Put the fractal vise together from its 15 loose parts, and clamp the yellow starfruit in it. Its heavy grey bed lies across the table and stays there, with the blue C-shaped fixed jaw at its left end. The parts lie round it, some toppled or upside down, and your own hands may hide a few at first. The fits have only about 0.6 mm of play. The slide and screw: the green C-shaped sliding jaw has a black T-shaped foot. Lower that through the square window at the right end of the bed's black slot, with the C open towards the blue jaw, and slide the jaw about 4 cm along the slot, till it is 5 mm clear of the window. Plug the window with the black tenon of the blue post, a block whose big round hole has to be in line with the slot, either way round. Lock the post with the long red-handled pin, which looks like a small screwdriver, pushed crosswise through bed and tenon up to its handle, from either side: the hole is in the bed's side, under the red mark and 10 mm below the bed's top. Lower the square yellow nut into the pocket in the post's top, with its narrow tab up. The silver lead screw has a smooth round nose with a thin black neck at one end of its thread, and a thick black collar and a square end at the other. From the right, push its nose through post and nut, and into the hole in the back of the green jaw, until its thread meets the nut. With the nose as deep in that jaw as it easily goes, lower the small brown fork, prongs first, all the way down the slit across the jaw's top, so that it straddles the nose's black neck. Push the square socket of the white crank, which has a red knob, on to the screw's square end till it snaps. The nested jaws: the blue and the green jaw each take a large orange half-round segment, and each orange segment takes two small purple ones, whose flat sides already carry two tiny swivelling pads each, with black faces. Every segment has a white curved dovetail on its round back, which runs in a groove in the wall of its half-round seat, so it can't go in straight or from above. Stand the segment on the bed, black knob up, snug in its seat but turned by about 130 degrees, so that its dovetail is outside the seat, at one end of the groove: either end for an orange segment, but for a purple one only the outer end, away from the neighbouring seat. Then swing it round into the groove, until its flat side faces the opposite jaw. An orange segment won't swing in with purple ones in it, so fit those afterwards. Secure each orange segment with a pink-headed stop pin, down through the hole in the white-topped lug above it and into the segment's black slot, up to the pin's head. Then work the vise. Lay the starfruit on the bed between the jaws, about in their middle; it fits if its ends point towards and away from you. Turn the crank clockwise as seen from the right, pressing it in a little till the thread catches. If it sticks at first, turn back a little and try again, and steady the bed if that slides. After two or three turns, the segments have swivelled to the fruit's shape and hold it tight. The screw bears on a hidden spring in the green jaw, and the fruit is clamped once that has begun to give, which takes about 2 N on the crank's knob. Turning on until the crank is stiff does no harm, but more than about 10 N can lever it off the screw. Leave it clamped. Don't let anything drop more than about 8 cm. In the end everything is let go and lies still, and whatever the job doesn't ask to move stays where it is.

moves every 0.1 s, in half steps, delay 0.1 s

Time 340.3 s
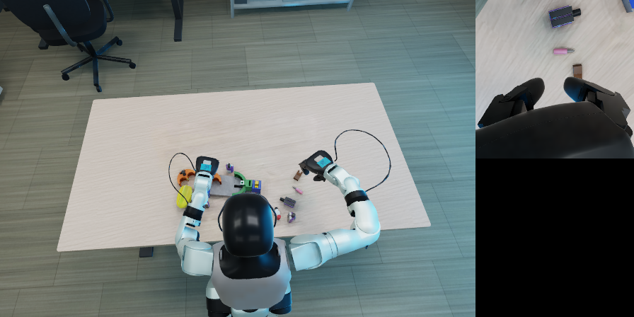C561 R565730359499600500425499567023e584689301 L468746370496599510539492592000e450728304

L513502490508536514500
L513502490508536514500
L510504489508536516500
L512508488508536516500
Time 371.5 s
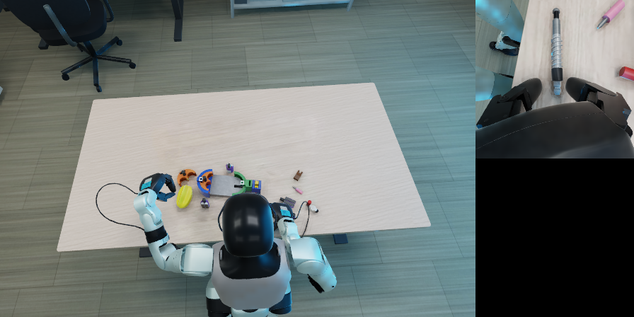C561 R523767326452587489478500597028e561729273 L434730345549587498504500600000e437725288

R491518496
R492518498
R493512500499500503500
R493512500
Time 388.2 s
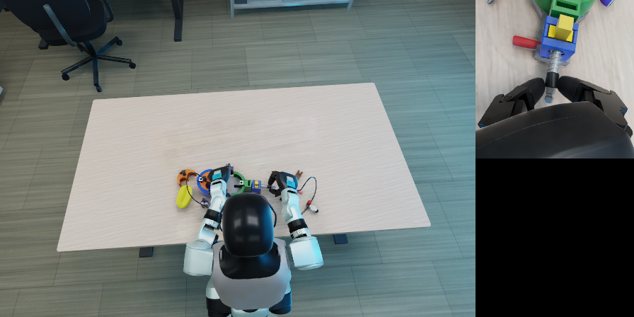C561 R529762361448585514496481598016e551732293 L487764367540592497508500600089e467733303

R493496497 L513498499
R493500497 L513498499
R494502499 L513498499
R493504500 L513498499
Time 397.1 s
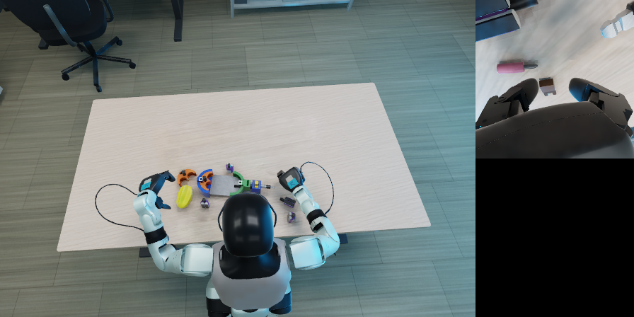C561 R552765369524587543424490564036e567723301 L434731345549587499503500600090e437725287

R529500513509494480500
R529502513508494479500
R527500509507498484500
R524500509506498487500
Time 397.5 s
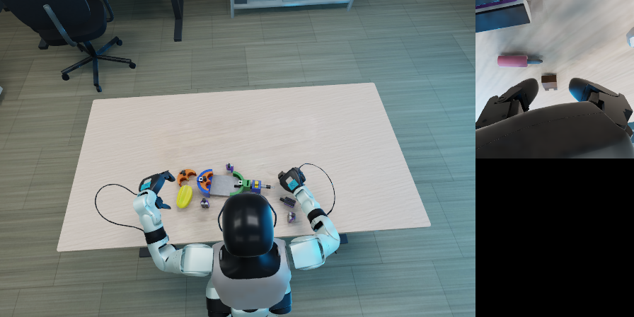C561 R554766370530582548419495559036e567722302 L434731345549587499503500600090e436725287

R522498510505500490500
R521496508504500491500
R518494506502502496500
R516494507
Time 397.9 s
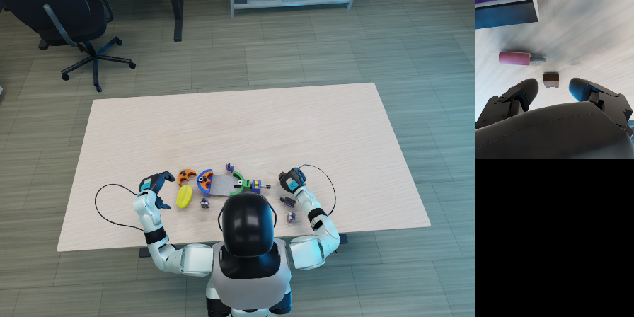C561 R555766371533579551417498556036e567722302 L434731345549587499503500600090e436725287

R513494506
R515496505
R512496504
R509496504
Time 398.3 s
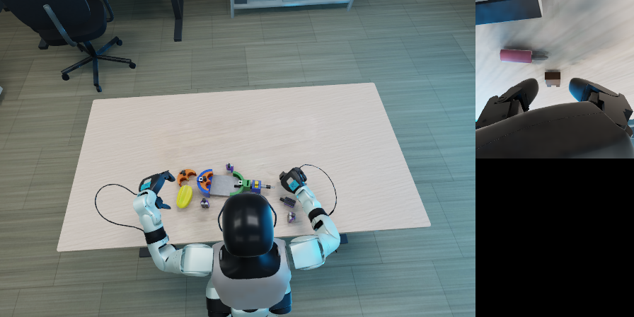C561 R556766371534579551417499556036e567722302 L434731345549587499503500600090e436725287

R505496504
hold
hold
hold
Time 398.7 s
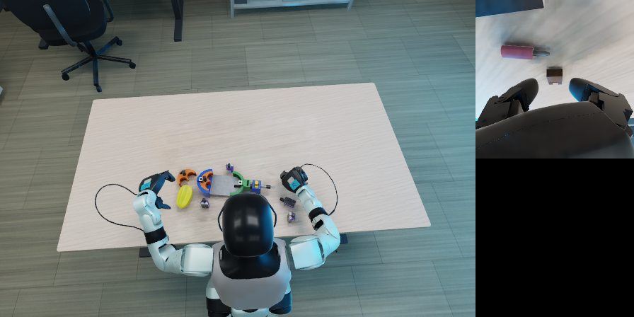C561 R557765372534579551418499557036e567722303 L434731345549587499503500600090e436725287

hold
R501502502
R502506503502502499500
R505514509
R505518511
R504516507
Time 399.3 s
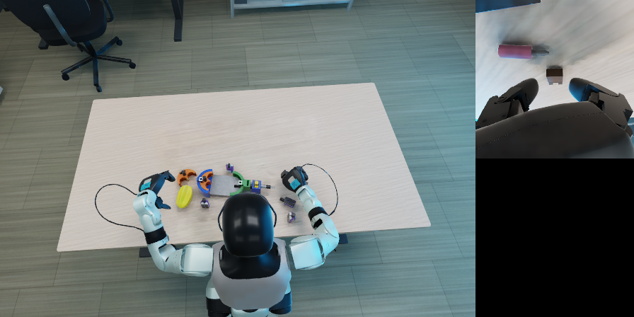C561 R558766373535578552419498558036e566722304 L434731345549587499503500600090e436725287

R505518504
R502516503
R501518506500498496500
R502516503
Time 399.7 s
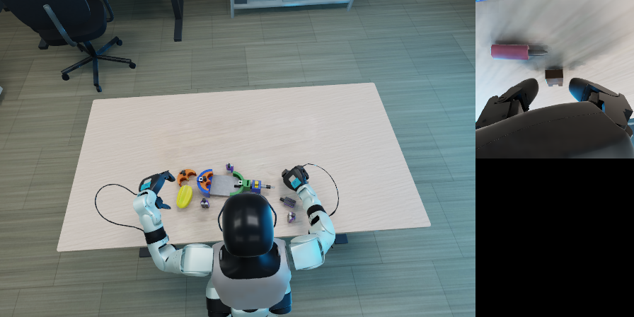C561 R559768375535578551419497559036e564722306 L434731345549587499503500600090e436725287

R499514503
R501514502
R498512501
R497510499
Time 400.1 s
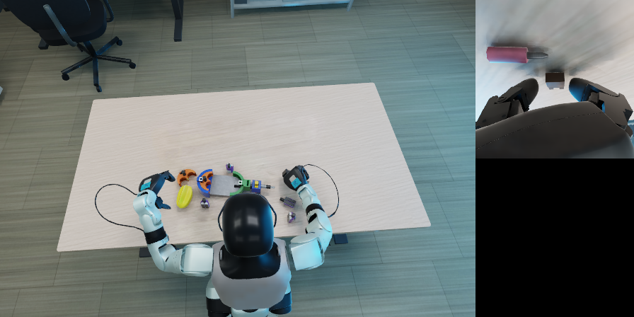C561 R560770376536578551419498559036e562722308 L434731345549587499503500600090e436725287

R497506499499498498462
R494504499499498498462
R494504499499496498473
R493504500499496498483
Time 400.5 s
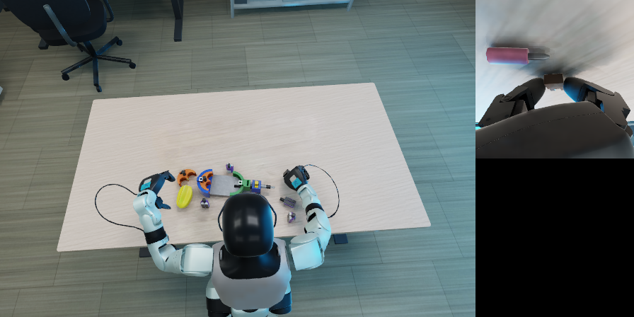C561 R561770376536578551420498560021e561722309 L434731345549587499503500600090e436725287

R494504499499496498483
R496504498499498498483
R498504497
R498504497
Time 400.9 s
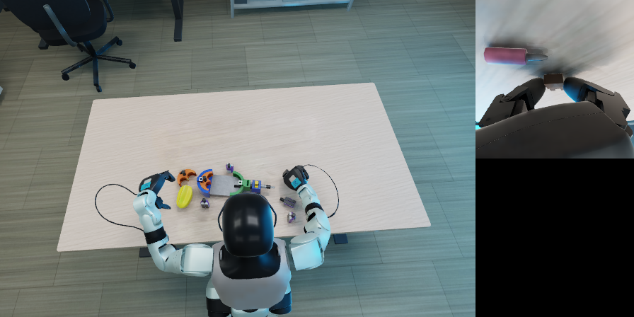C561 R560770376536577552419498558021e561722309 L434731345549587499503500600090e436725287

R498502497
R498502497
hold
hold
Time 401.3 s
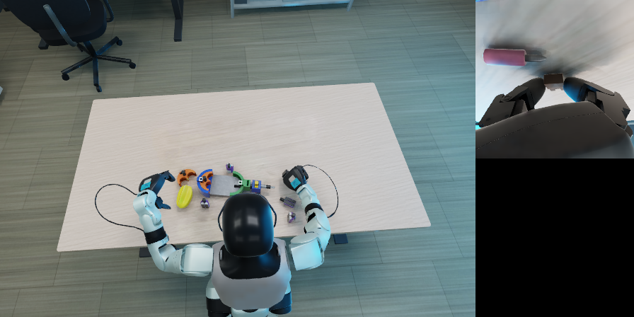C561 R560770376536577552419498558021e561722309 L434731345549587499503500600090e436725287

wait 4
R502494499
R502484499
R501454502
R499426506
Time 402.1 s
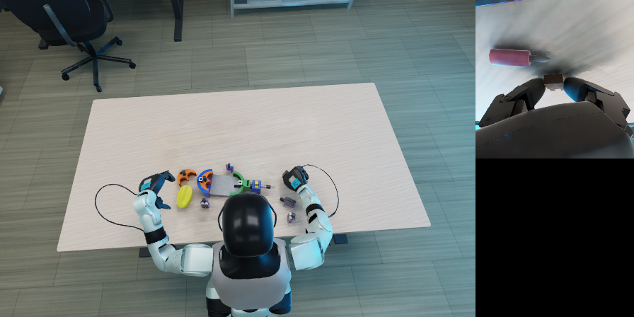C561 R560770374537578550418501558021e563721308 L434731345549587499503500600090e436725287

R493386511506502506490
R487366513506504510490
R473368510502506518490
R469374507500508523490
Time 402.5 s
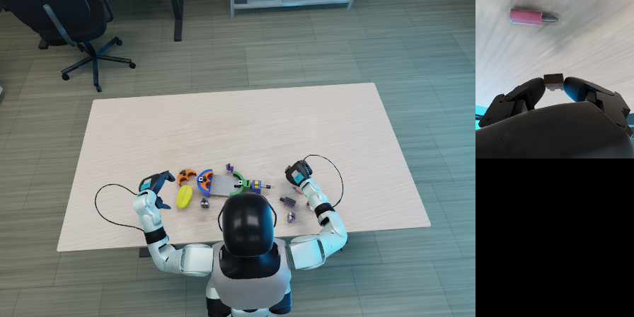C561 R561755374538579548419503559021e572717303 L434731345549587499503500600090e436725287

R463402502496514531490
R461416501494518536490
R458440500492522540490
R458454500492522540490
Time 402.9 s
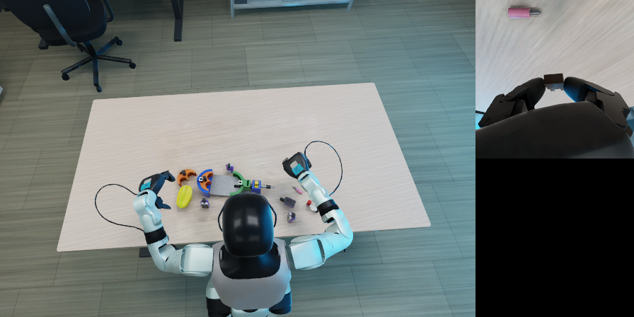C561 R554741373529587540424495565021e574714303 L434731345549587499503500600090e436725287

R458466500491524543490
R461470501491524543490
R459472502490524541490
R463474502491524539490
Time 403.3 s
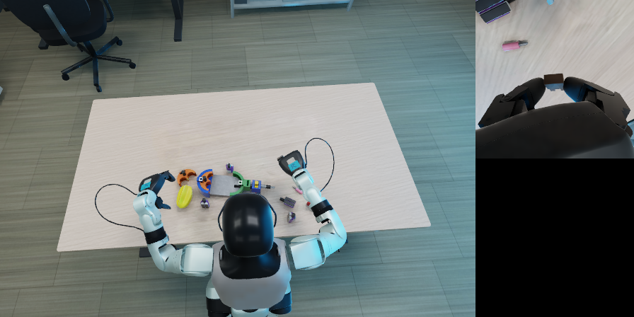C561 R546739371513595528435486575021e571718304 L434731345549587499503500600090e436725287

R461478501491524539490
R460480499492524540490
R460480499490524541490
R460480499489524540490
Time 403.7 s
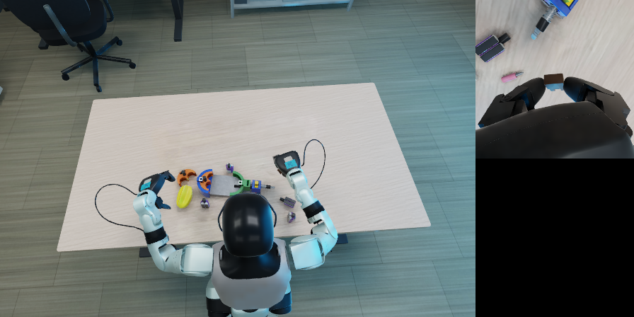C561 R538739369495598519449481584021e565722305 L434731345549587499503500600090e436725287

R462480500489524540490
R462482500490524537490
R461484498490524537490
R458484497489524540490
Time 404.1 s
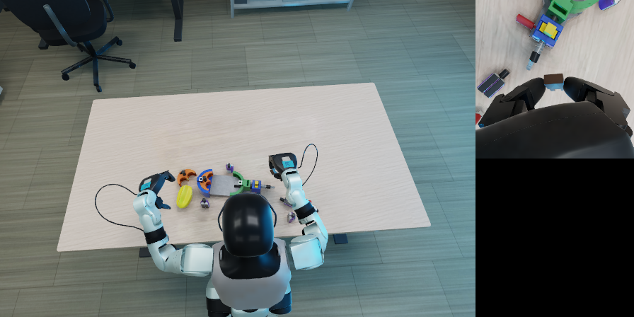C561 R530739367475596511465481592021e559725305 L434731345549587499503500600090e436725287

R461484498490524537490
R465484500491524534490
R464486499491524534490
R461486498490524537490
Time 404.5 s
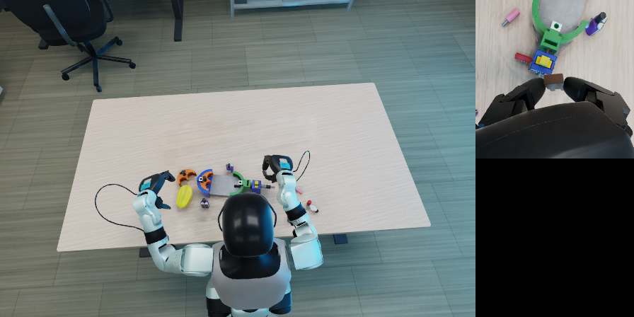C561 R522738365456589506481484597021e551728305 L434731345549587499503500600090e436725287

R461488498489522535490e463506502
R464488499491522534490e466504502
R460492496489522535490
R454496493488520538490
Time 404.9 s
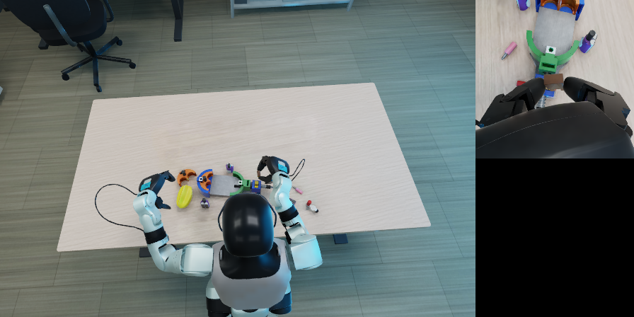C561 R516738364440579506497490599021e545729305 L434731345549587499503500600090e436725287

R468496498494514525490
R481504500496510517490
R484510501497508514490
R480512498495508515490
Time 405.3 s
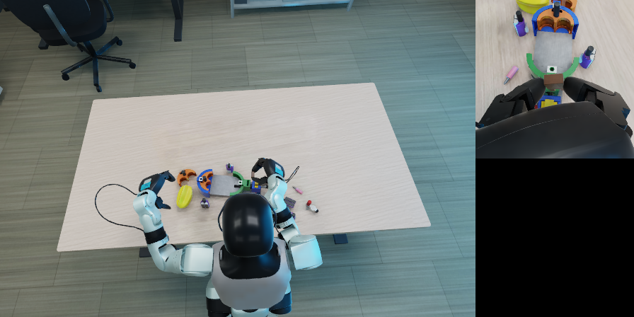C561 R511739363429570508506496600021e540730303 L434731345549587499503500600090e436725287

R480510498497506514490
R486508500499504510490
R488508500500502507490
R489510502
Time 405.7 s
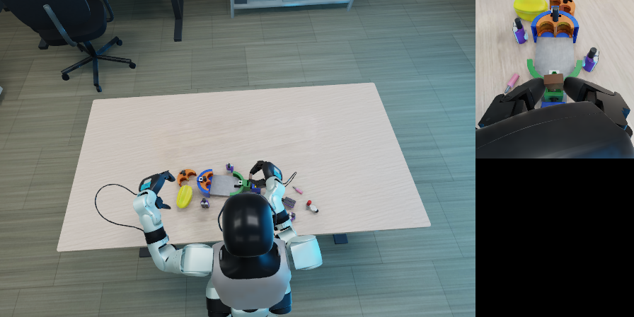C561 R509742363425566508510499599021e537731301 L434731345549587499503500600090e436725287

R487510501500502504490
R488504500
R490496499
R491494501
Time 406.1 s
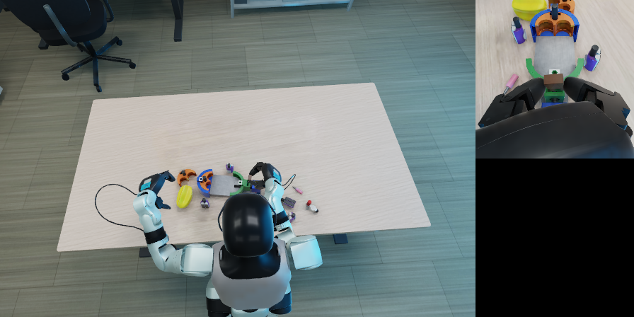C561 R508745363424565508512501599021e536731300 L434731345549587499503500600090e436725287

R491492501
R491492501
R491492501
R494492501
R495494503
R497494502
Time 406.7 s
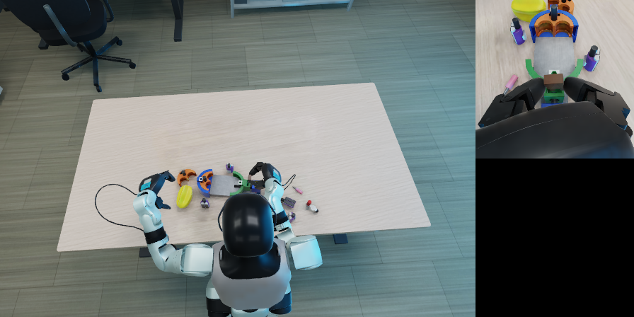C561 R508744363424565509512500599021e536731300 L434731345549587499503500600090e436725287

hold
hold
hold
R497500499497502499490
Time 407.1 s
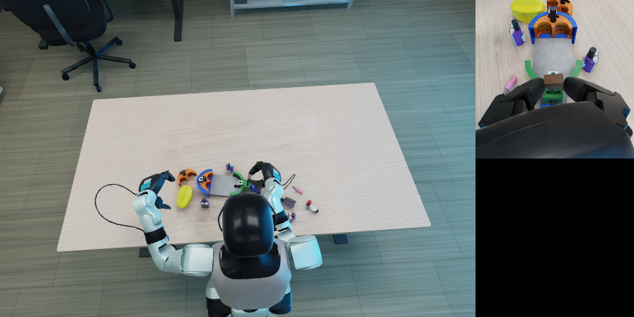C561 R508744363424564510513500599021e536731300 L434731345549587499503500600090e436725287

R497502499494506499490
R494504499490514495490
R496508498485520488490
R499510498485518488490
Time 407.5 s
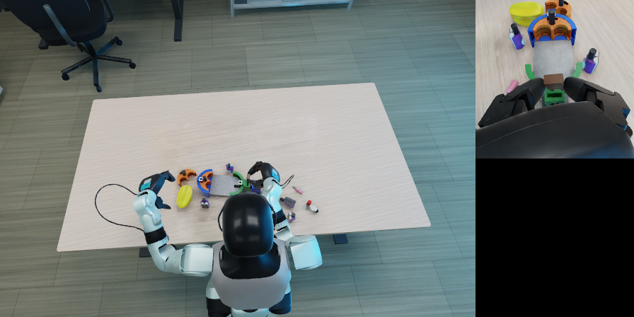C561 R506743363424564511517504599021e534731301 L434731345549587499503500600090e436725287

R501510497488514488490
R502508499493508493490
R502506499497504495490
R504504500
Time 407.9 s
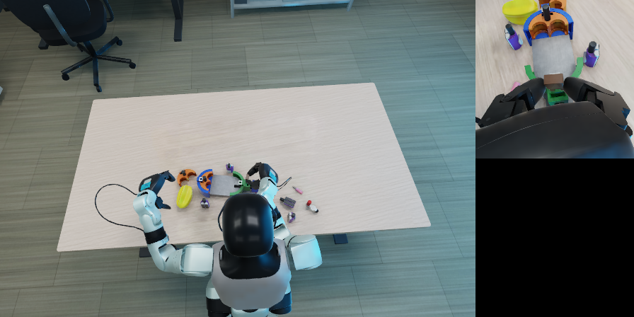C561 R505744363428568512524509597021e531729303 L434731345549587499503500600090e436725287

R503504501
R503504501
R503504501
hold
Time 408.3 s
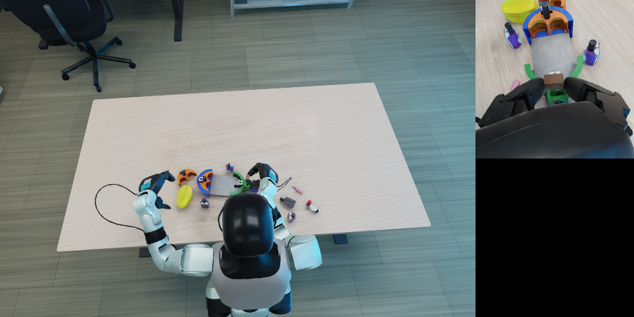C561 R506744363428569512524509597021e531729303 L434731345549587499503500600090e436725287

hold
R500506500
R502510499
R500512500
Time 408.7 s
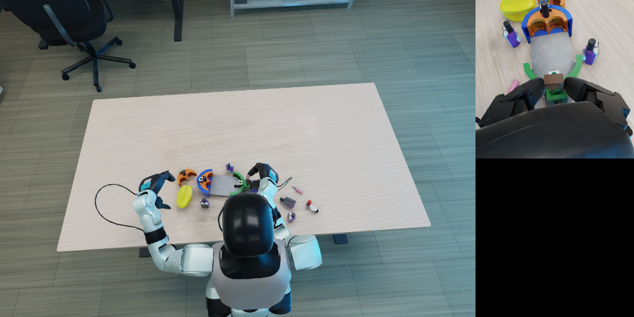C561 R506745363429570512524508597021e531729303 L434731345549587499503500600090e436725287

R500512500
R499510498
R499508498
R497508499
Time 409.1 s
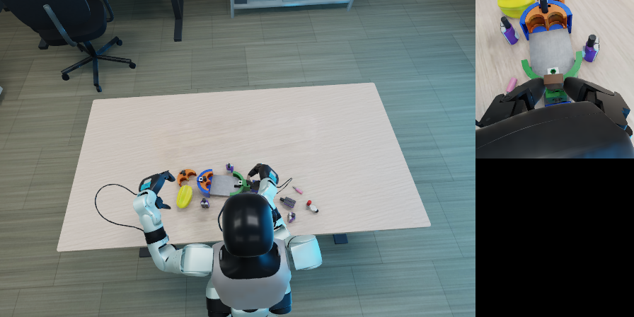C561 R506747363430570512525508597021e531730302 L434731345549587499503500600090e436725287

R497512499
R499516498
R500516496e503502498 Le500500500
R500500500500500500490
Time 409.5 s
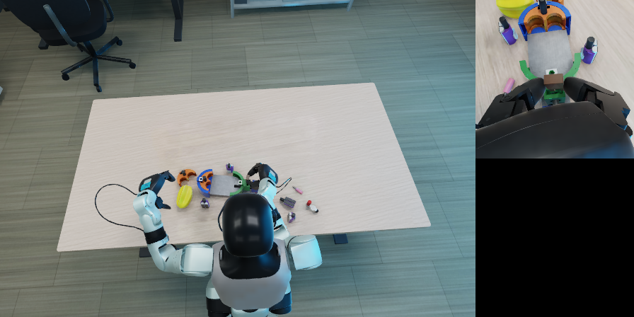C561 R506747364430570514524505597021e531730302 L434731345549587499503500600090e436725287

R500500500
hold
hold
hold
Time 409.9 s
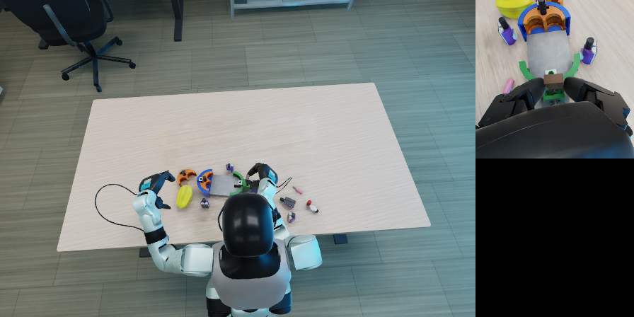C561 R506747364430570514524505597021e531730302 L434731345549587499503500600090e436725287

R503506493495500503490
R503508489491502505490
R503508489491502505490
R501508490494504501490
R500508493e502502496 Le500500500
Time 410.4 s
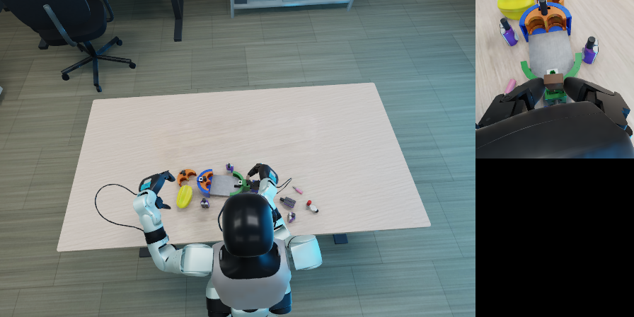C561 R506747363429569513525507597021e532730302 L434731345549587499503500600090e436725287

R499508491496506500490
R498502497
R497498499
R498500501501498502490
